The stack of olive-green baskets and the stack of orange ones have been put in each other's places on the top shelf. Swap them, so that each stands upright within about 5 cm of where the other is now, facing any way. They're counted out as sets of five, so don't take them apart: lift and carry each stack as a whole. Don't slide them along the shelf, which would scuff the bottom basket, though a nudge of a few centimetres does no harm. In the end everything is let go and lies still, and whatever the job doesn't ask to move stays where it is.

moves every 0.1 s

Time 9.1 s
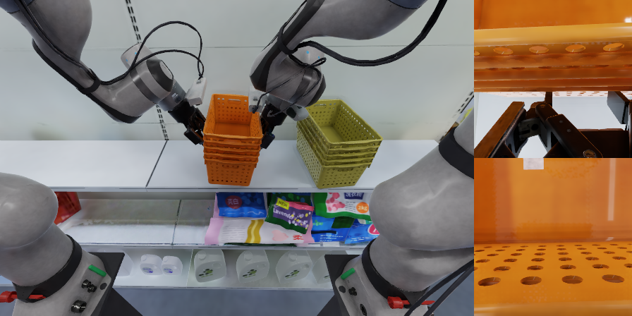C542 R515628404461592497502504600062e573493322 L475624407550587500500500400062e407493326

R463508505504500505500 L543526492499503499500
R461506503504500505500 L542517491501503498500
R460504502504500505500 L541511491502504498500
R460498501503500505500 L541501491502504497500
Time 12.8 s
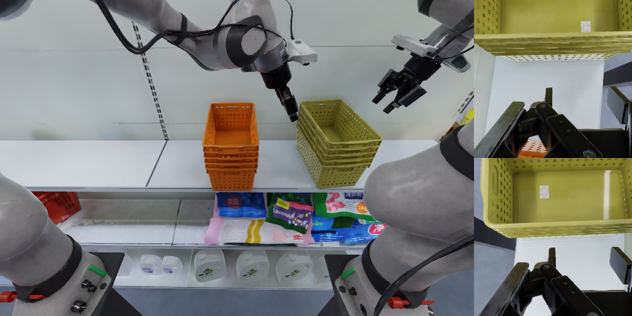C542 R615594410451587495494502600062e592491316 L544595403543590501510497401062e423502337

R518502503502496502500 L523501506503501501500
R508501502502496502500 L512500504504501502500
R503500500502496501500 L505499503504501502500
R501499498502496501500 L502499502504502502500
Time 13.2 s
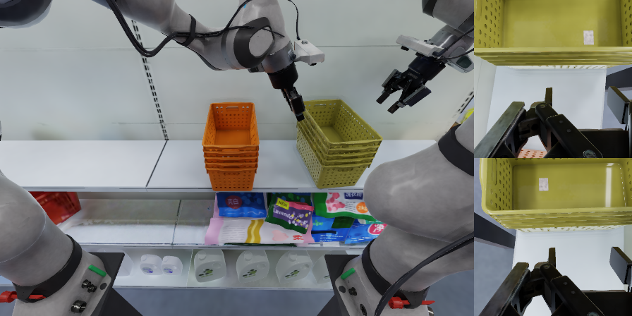C542 R618595411451587494493503600062e594492319 L548595404544590502511496401062e425504340

R500499498503497501500 L502499500504502502500
R500500499503497502500 L502499500504502502500
R500500499502498501500 L502499499503501502500
L502499499
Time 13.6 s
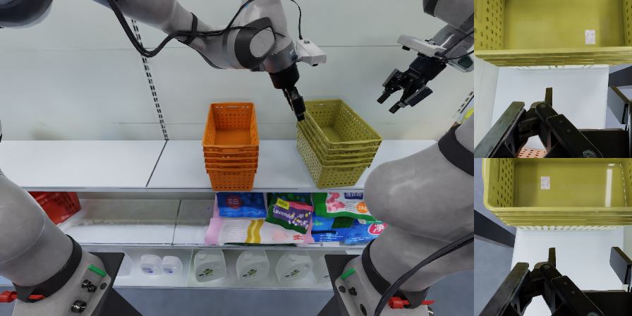C542 R619595411451587494491501600062e594492319 L549595404542591504510499400062e426504339

hold
R497500500
R497500500
R497500500
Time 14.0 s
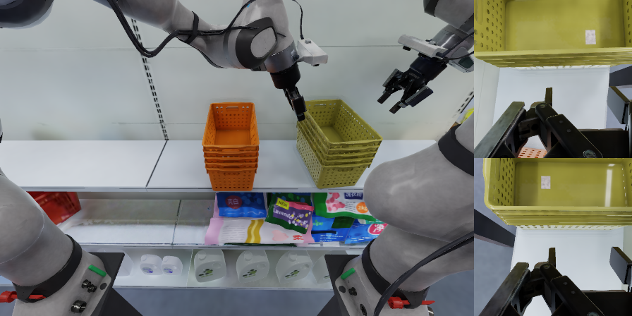C542 R619595411451587494490501599062e594492319 L549595404542591504510500400062e426504339

R497500500
R498500500
R498500500
hold
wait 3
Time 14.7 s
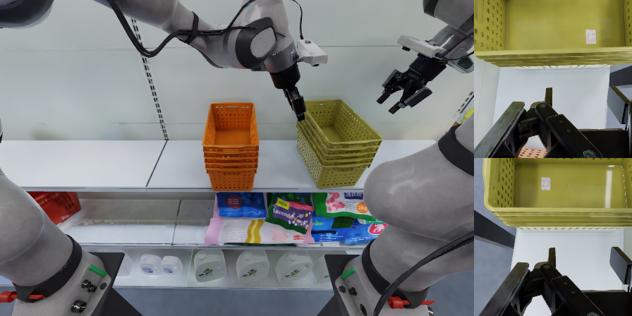C542 R618595411451587494490501600062e594492319 L549595404542591504510500400062e426504339

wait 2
R497510500 L503510500
R494520500 L505521501
R488541500 L511542502
R484559501 L517561504
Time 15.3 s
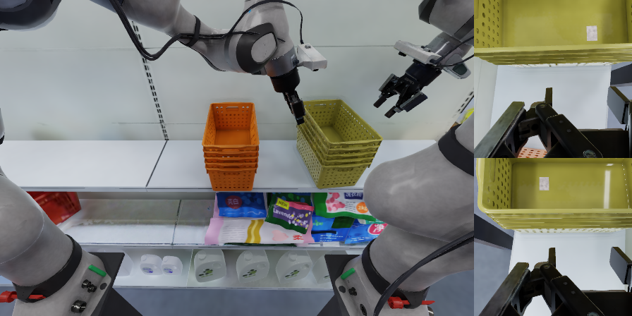C542 R616600410450587496492500600062e594492320 L549600404540591504510500400062e428506341

R482570502 L522572506
R481574503 L524576507
R483570504 L525570507
R484564505 L524561509
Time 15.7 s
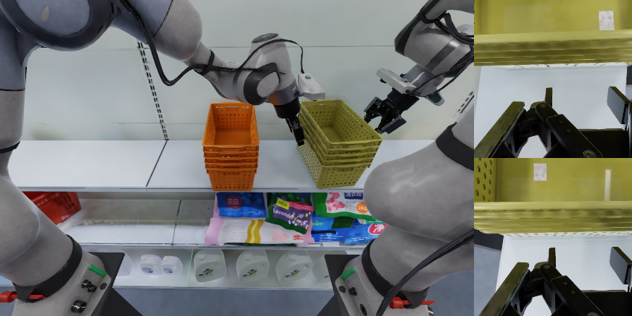C542 R610620410450586496492500600062e595495326 L553622405540592503510499400062e435515348

R480550504 L528545510
R476538503 L532533510
R471523501 L535517509
R468511499 L537507507502500497500
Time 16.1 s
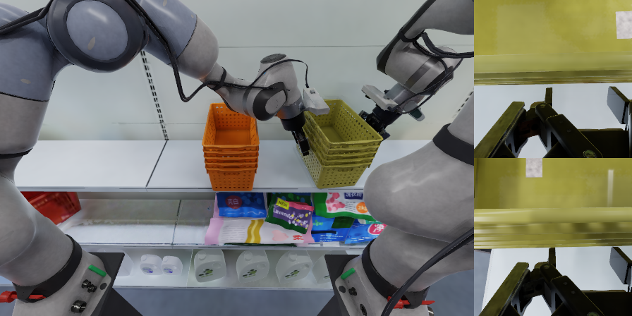C542 R604631410450586495492501600062e595497332 L561632406541591503510499400062e442523351

R465502494501498500500 L538496503502500497500e525520493
R461496489 L539489500501500497500e524516489
R457476481498497505500 L537467492502500492500
R454458473497496508500 L537449483503500486500
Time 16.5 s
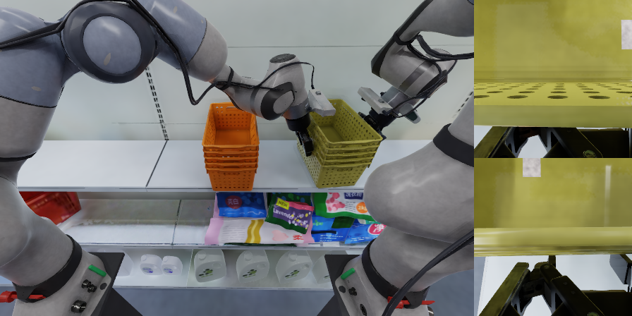C542 R603632410452588498493499600062e594496330 L563633406537593503510500400062e445525349

R444439474496495509500 L527430483503500485500
R434425475495495509500 L517414484503500485500
R425417476495495507500 L507401486502501486500
R419416476494496506500 L500396486502501487500
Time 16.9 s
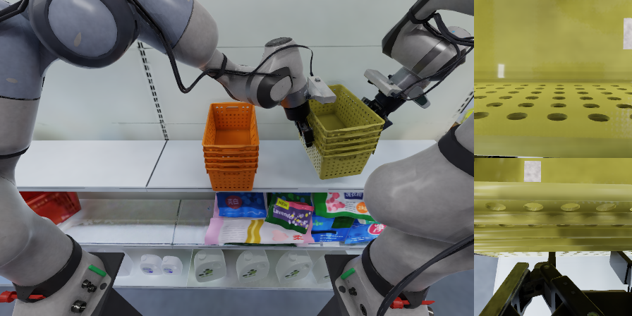C542 R599615409449586500493496600062e591492319 L559619405539592504511500401062e440517345

R418425476494496505500 L499401486502502488500
R421435476493496504500 L502409486502502488500
R430452475493495504500 L510426485501501488500
R438465476492495504500 L518439486501501487500
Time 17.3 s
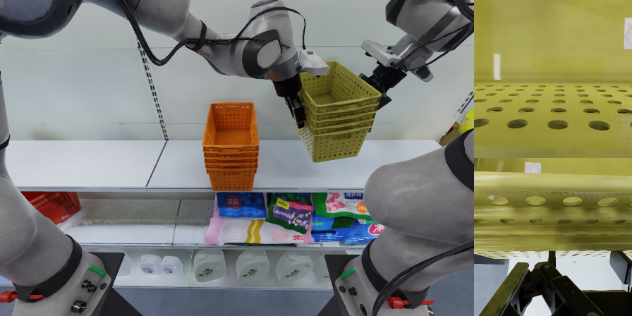C542 R589596409449586501493495600062e586489306 L549601405538592504510500401062e431506339

R447481478492495504500 L527454488501501487500
R453490480492495504500 L533464490501501486500
R456495481492496504500 L537469492501502486500
R457497482492496504500 L538471492502502486500
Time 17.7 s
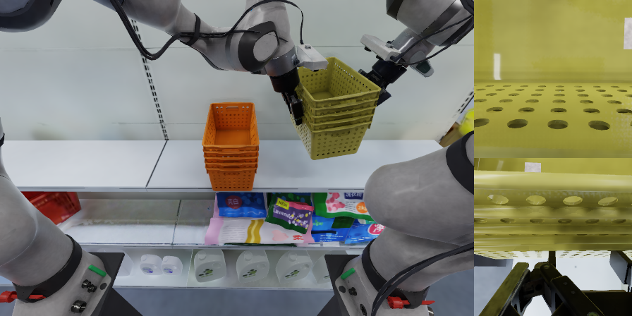C542 R587593408448586500493495600062e585489303 L547598403538592504511500401062e428504337

R457496483493496504500 L538470493502502487500e505500495
R458495483493496503500 L538469494502501487500
R458495484493495503500 L538469494502501487500
R458495484493495503500 L538468494503501487500
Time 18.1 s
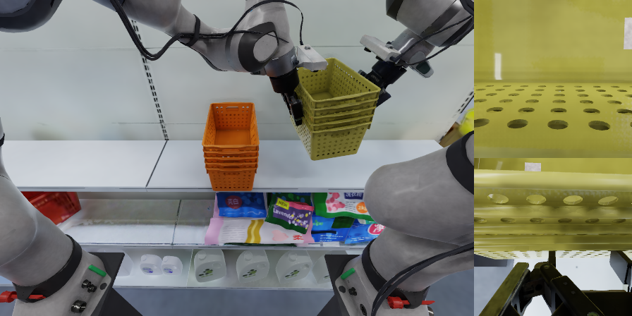C542 R587594407448586500493496600062e585489303 L547598403538592503510499401062e428504337

R458494484493495503500 L538468494503501487500
R458494484493495503500 L538468494503501487500
R453485484493495503500 L533459494503501487500
R448476484493495503500 L529451494503501487500
R435459484493496504500 L516433494503501487500
R423443483494496504500 L504418493503502487500
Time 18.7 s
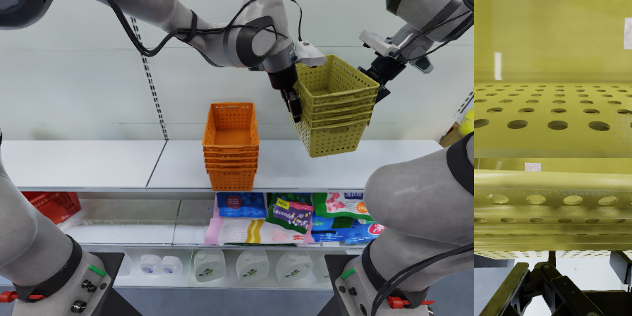C542 R585589408448586500493496600062e584489301 L545594404538592503510499401062e426502335

R406433481494496503500 L486409492503502487500
R393429480494496503500 L473405491503502487500
R379437479495497503500 L460414490503503487500
R370447479495497504500 L451425490504503488500
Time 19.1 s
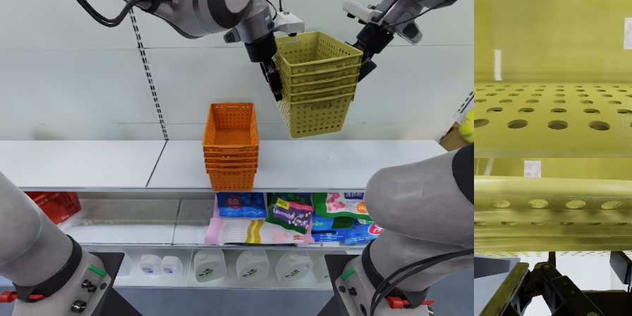C542 R567572408450587500494496600062e581489293 L527576404538593501509498400062e415494324

R364463479495498505500 L445443491504504488500
R361476480495498506500 L442456492504504488500
R360485481495498506500 L442467493504504487500
R361490482495498506500 L442473494504504488500
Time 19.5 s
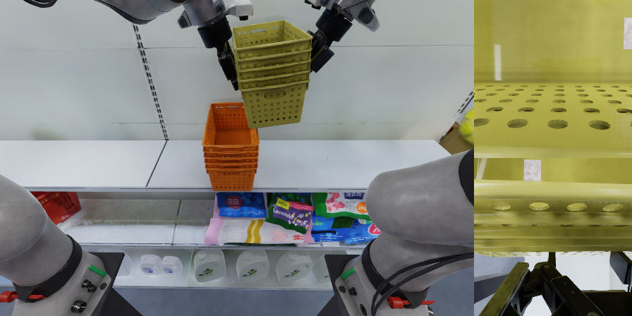C542 R538565407450587501497497600062e578490288 L498570404537593500506497400062e403490309

R361492482496499506500 L443475494504505488500
R361492482496499506500 L443476494504504488500
R361492484496499506500 L443476495504504488500
R361491486495498506500 L442476495504504487500
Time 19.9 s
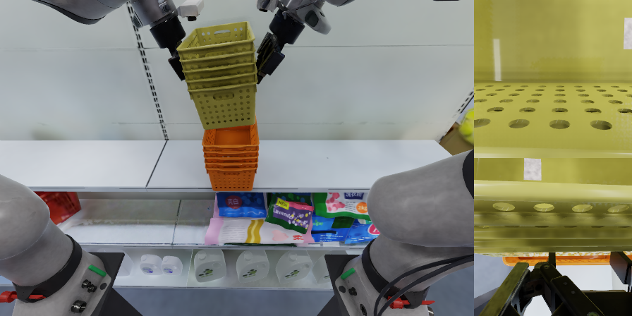C542 R512566405451587504500496600062e576490289 L472570404537593498503496400062e395489299

R360491488495498507500 L442478497504504487500
R359492490495498508500 L441481498505504488500
R361500492495498508500 L443491499505504489500
R362508493495498507500 L444500499505504491500
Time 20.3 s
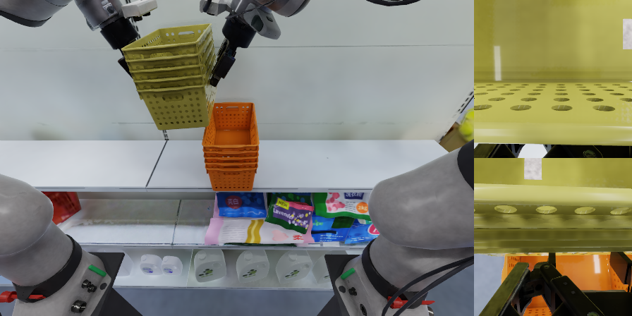C542 R480567404449586505504496600062e572490300 L440570404540591496500496400062e389490291

R368520494495497506500 L450513499504503492500e494503486
R372528495496497506500 L454523499504503492500e497501493
R380538497496497507500 L461534500504503493500
R385544499496498507500 L467542502504503493500
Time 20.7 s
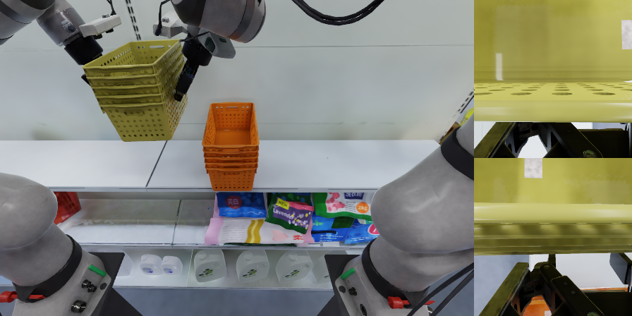C542 R458577404450586504504497600062e568492316 L418578404542591496500496400062e388491289

R393549502497498507500 L475550504504504493500
R399551504498499507500 L480557506503504494500
R403551505499499507500 L485559506502504494500
R406550505500499507500 L487559506501504494500
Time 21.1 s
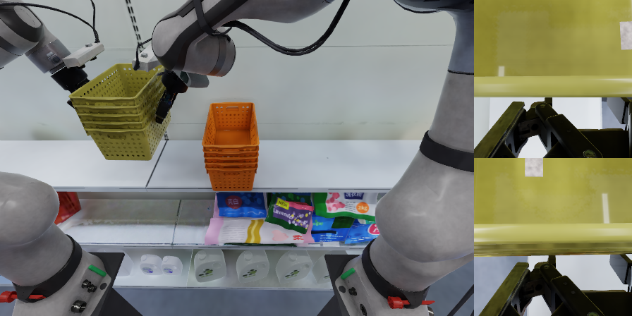C542 R438598404449586502503500600062e558502336 L398598405542591498500498400062e387490298

R409548505500500507500 L491558506501504494500
R413546505501500507500 L494557506501504493500
R425542506502500506500 L506554506502504492500
R435539507503500506500 L516551507501504492500
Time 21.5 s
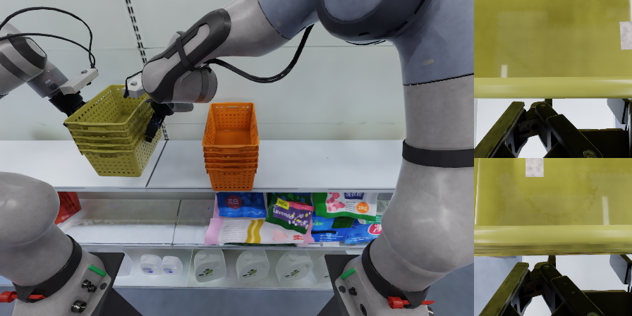C542 R426617405449586500503502600062e547514346 L385616406541591497499497400062e388490312

R446531507503500505500 L527542506501503493500
R453524506503500504500 L534534505502503494500
R457516504503499503500 L538526503502503495500
R459511503503499502500 L540520502503502496500
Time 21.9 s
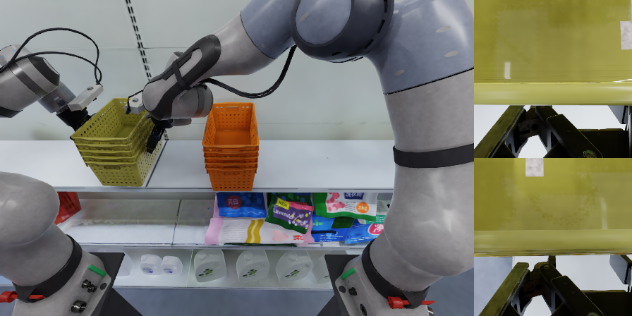C542 R423629407451587499503503600062e542521350 L383628408539592497499497400062e389492323

R460508501503499501500 L541516500503502496500
R461506498503499501500 L541515497503502495500
R460501496503499502500 L541509495503502494500
R459495495503500503500 L540504494502502494500
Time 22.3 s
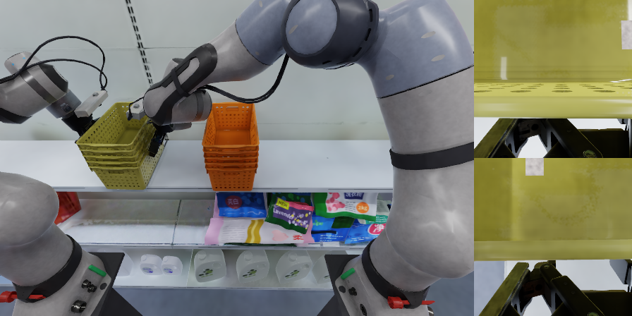C542 R423634408453588499502502600062e540524351 L383633409537593498500498400062e390492327

R459491495503500504500 L540500494502502493500
R461491495503500504500 L542497494501502493500
R461491495502500504500 L542497494501502493500
R461491495502500504500 L542497494501502493500
R461491495502500504500 L542497494501502493500
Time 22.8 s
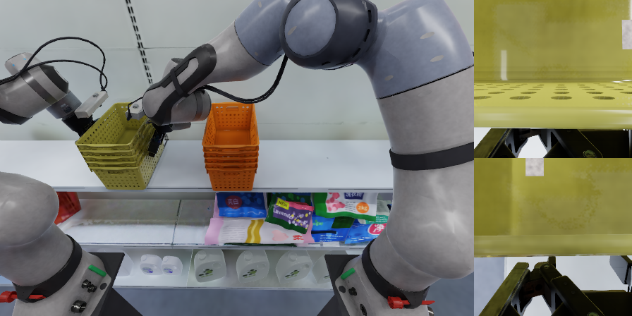C542 R423634408453588499502502600062e540524351 L383633409536593498500499400062e390493327

R461491495503500504500 L542497494501502493500
R470494497503500504500 L531497497501502493500
R478496498503500504500 L521497499501502493500
R493492498503500504500 L504493500501502493500
R508489499503500504500 L487488501501502493500
R517475498502500504500 L480475501502502493500
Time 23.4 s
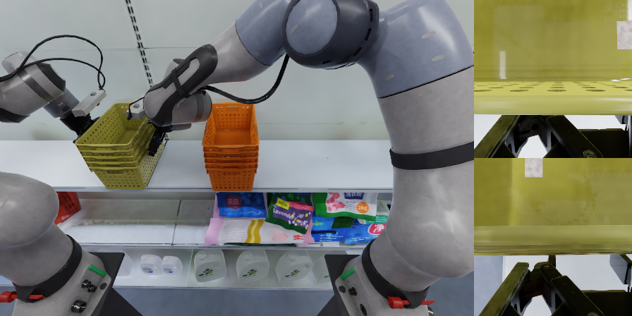C542 R423633409451587501504501600062e541523351 L382631409539592497499498400062e390493327

R525462496 L474465502502501495500
R527449494 L476452501502501497500
R524440491 L482441499503501498500
R522434487500497498500 L487429498503500498500
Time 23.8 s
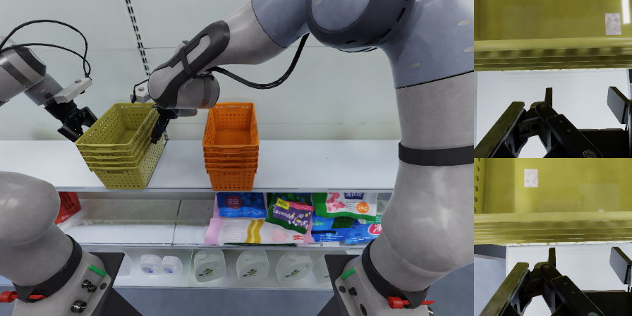C542 R428618411448586502505500600062e548515348 L374620410541591496497497400062e388492323

R520430486500497497500 L491422496503499498500
R527428487500497497500 L498418495503499498500
R535428489500498498500 L505418494503499498500
R558445490 L530437494503499498500
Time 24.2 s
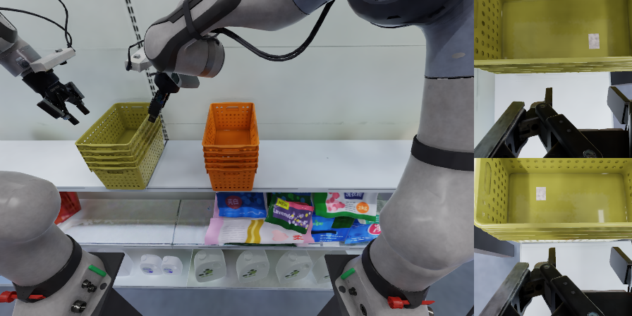C542 R434596409448586501504501600062e555505338 L373597410542591497498497400062e386490310

R578463491 L553455494503499497500
R595486491501498497500 L575480494502500497500
R603501490501498497500 L588497493502500497500
R604508488501498497500 L596506493502500496500
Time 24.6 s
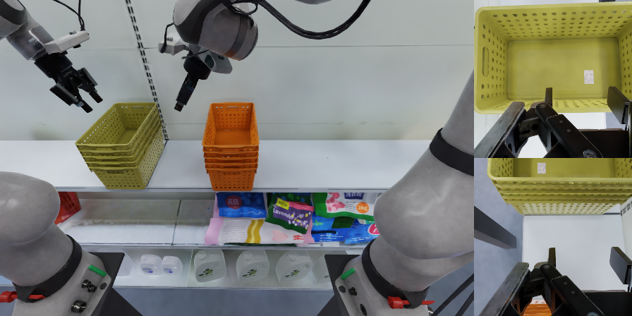C542 R458589410448585500503501600062e565495326 L392589410542591496497497400062e387489302

R603509487501499497500 L598509494503499495500
R601506488501499497500 L596508494504498494500
R600503488 L594506494504498494500
R599500489 L592505494504497494500
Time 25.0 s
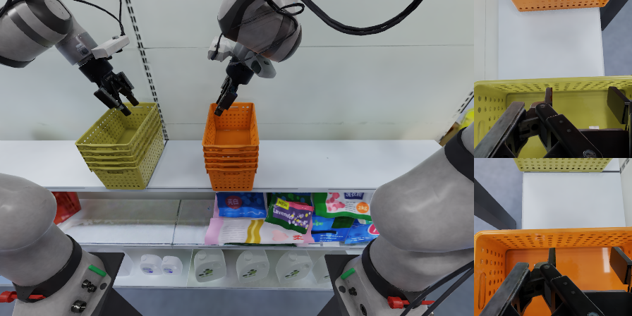C542 R488593409450587500503501600062e572491313 L421592409544590495496497400062e389489300

R597500489 L591504493504497494500
R590499489 L584504494503497494500
R582499489 L577505495503497495500
R567497490 L564505497502497495500
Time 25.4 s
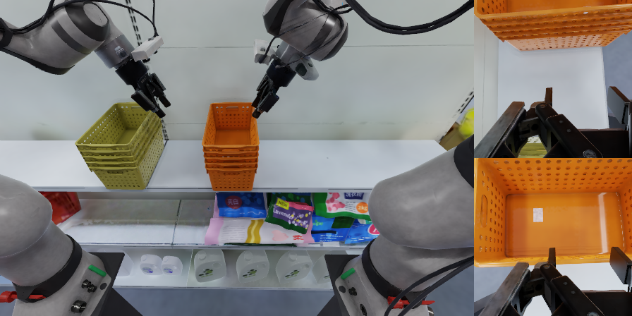C542 R516595408451587501503501600062e576489303 L447592407547588497496499400062e392489301

R555496491 L554507500502497496500
R539495492 L539508502501497496500
R528495493 L530508504501497497500
R516495494 L518506506501497497500
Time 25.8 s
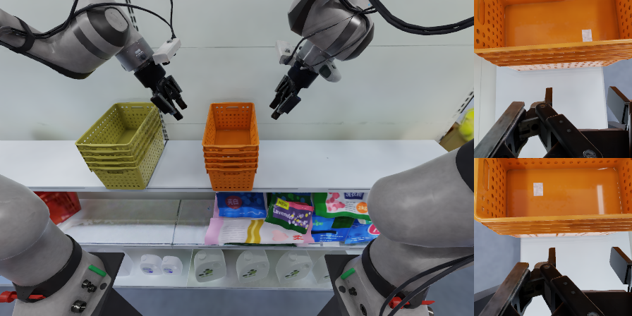C542 R528596407450587501504501600062e578489300 L458593406548588497496499400062e393489302

R508494494 L511504507501497497500
R503494494 L507502507501498497500
R502494495 L506501507501498497500
R502493495 L506501507501498497500
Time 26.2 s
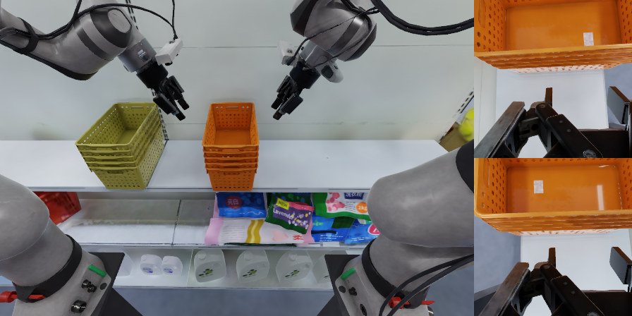C542 R529596407450587501504501600062e578489299 L460594406548588498497499400062e394489303

R502493495 L505502506501498497500
R503494496 L503503504
R503496497 L502502502
R502498498
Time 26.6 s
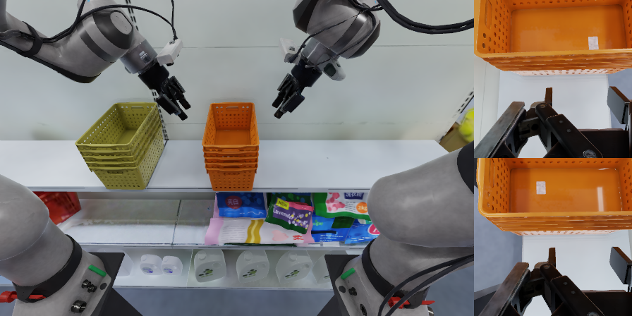C542 R530594406449586501502500600062e578489298 L461595408550587499499499400062e394489304

hold
R499502499
R499502500
R499502501
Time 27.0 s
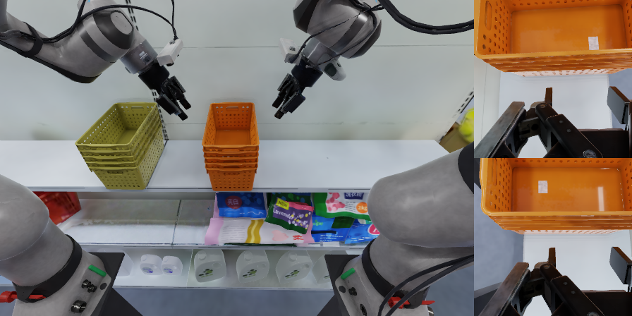C542 R530594405450587501501500600062e578489297 L461595408550586499499500400062e394489305

R500501501
R500501502
R500501502
R500501502
R499501502
R499501502
R499501502
R499501502
R499501502
R499501502
R499501502
R499501502
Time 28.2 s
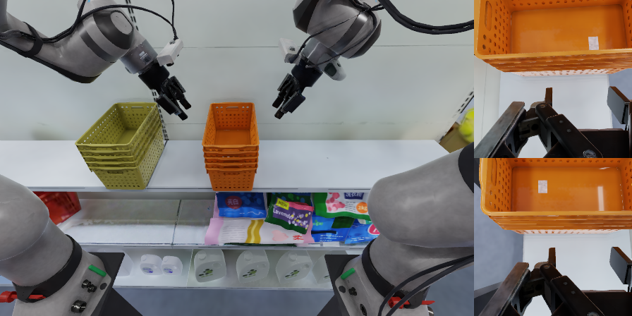C542 R530594406450587501502500600062e578489297 L461595408550586499499500400062e394489305

R500501501
hold
R497512501 L502510499
R494523501 L505521498
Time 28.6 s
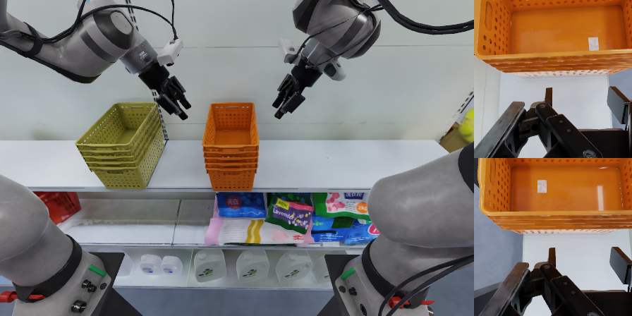C542 R530594406450587501502500600062e578489297 L461594408550586499499500400062e394489305

R488544500 L511543498
R483561500 L516564498
R479569500 L519577499
R478572500500497503500 L519583500499501503500
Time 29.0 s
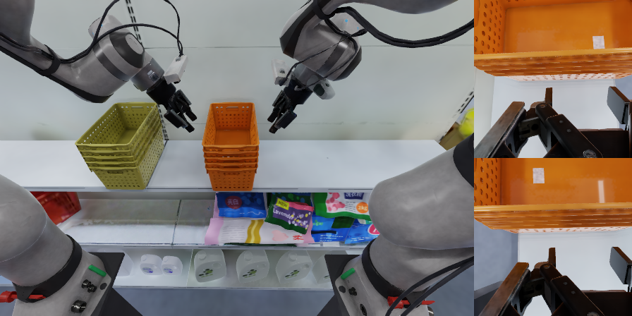C542 R527611406452588501503500600062e577490307 L465608407553585501499501400062e398490312

R479567501500497503500 L518578501498501503500
R481560502501498503500 L517571502499501503500
R476546503501499503500 L522555504
R470532504501499503500 L528541506
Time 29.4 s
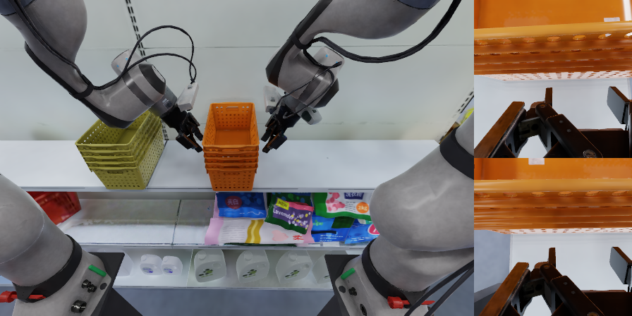C542 R522629405453588500502502600062e574493322 L470627405551586500499500400062e407492324

R465516504501499504500 L534525505
R462504503502499504500 L536515503
R460493499502499504500 L537503498
R500500500500500500500 L500500500
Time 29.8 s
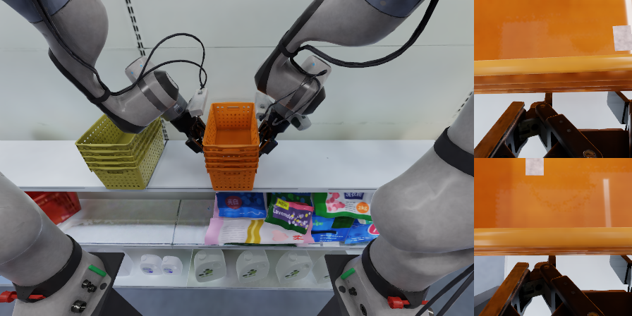C542 R516634405453588500501501600062e572495327 L475631406550587500498501400062e411494329

R500500500 L500500500
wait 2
R500498499500499502500 L501502499
R499497500500499503500 L501504500
R498495501500499504500 L502505500
R496494501500498505500 L504506501
R492494501501498505500 L508506501
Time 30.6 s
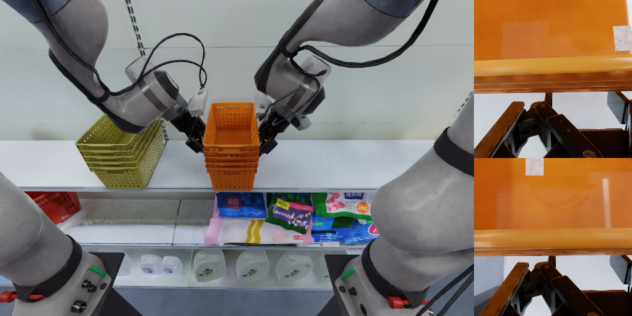C542 R516634405453588500502501600062e572495327 L475630406550587500499501400062e411494329

R488494501501498505500 L512506501
R482493500501499504500 L517505499
R477493499501499504500 L522504498
R468488495501498505500 L531498494
R459483491500498505500 L540493489498501499500
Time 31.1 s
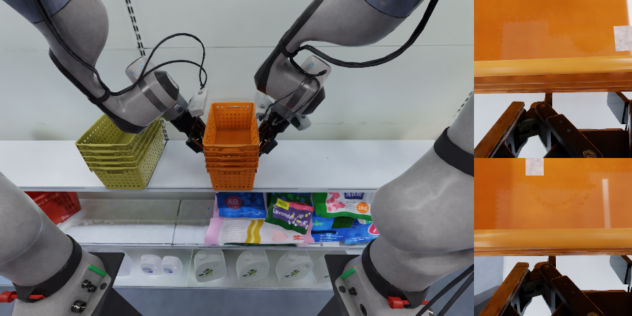C542 R516634406453588500502501600062e572494327 L476631407550587501500501400062e411494329

R459469484500498507500 L542478482498502497500
R459454477499496509500 L543463475497504494500
R463448476499496510500 L547458474497504494500
R465444475499496509500 L549453474497504495500
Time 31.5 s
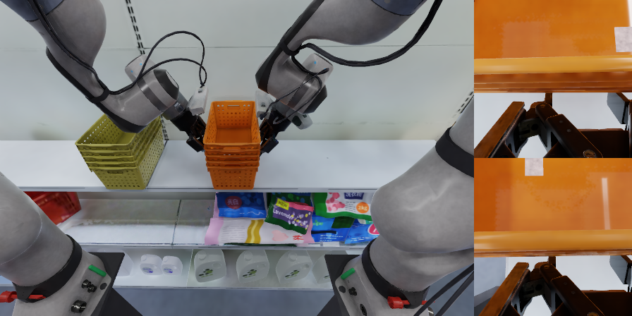C542 R517631405453588501502500600062e573494325 L476628406550586501501501400062e410494327

R464449477499496509500 L548458476498504495500
R462457479499496508500 L546467477498504496500
R459465480498496508500 L543475478497504496500
R458470481498496508500 L542480479497504497500
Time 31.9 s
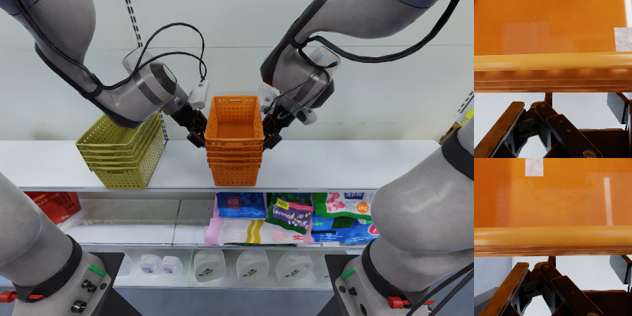C542 R518626403452588502502499600062e574492319 L478623405551586502500502400062e408492323

R457472483498496508500 L541481481497504497500
R457472484498496508500 L541481482497504497500
R457471484498496508500 L541481482497504497500
R457471484498496508500 L541481482497504496500
R464465483498496508500 L547474481497504497500
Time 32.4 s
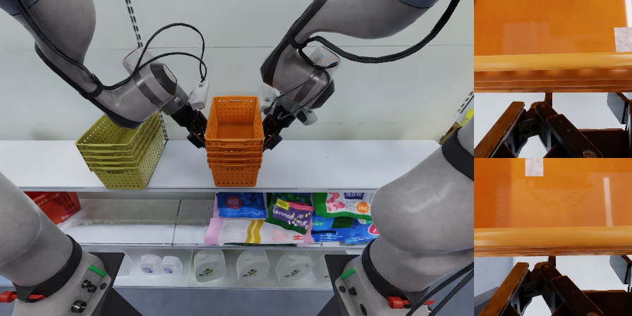C542 R519626403452588501502500600062e574492319 L478623404551586502500502400062e408492323

R471458482498496507500 L554468480497504497500
R490453482498496507500 L574463480497504496500
R509450482498496507500 L592459481498504496500
R530454483499496507500 L614464482498504496500
